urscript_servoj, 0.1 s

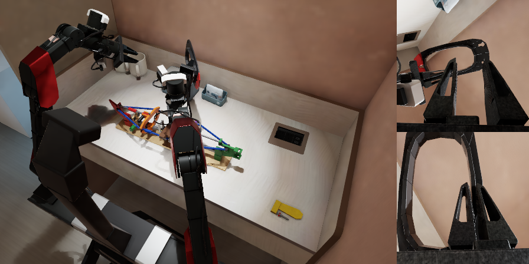R joints 41 137 -110 -36 -26 -80, 519 34 287, 95 25 17, -10 -27 96, 4. L joints -7 115 -123 51 -24 -134, 439 226 289, 69 -42 -59, 70 58 41, 24. Camera -192 -428 854, 57 35 -74, 52 -85 0
servoj([0.7178, 2.3963, -1.9134, -0.6326, -0.4618, -1.3999]) # right
rq_move(245) # right
servoj([-0.1305, 2.0034, -2.1516, 0.8872, -0.4244, -2.3451]) # left
rq_move(195) # left

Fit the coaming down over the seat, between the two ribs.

servoj([0.8019, 2.4334, -1.9546, -0.7008, -0.5531, -1.5094]) # right
rq_move(255) # right
